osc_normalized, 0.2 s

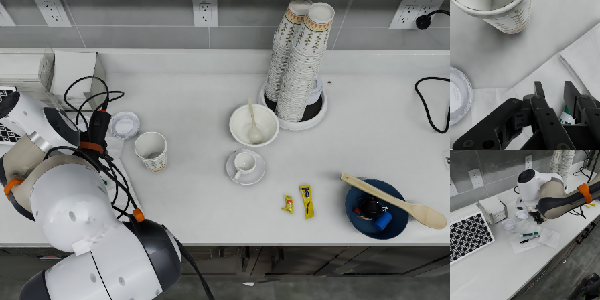R 581 252 89, 5 -35 -93, -98 15 -11, 27. Camera 122 -73 1075, 46 -1 -89, 0 -100 1

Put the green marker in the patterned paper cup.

[-0.024, 0.072, 0.002, 0.189, -0.013, -0.098, 0.39]
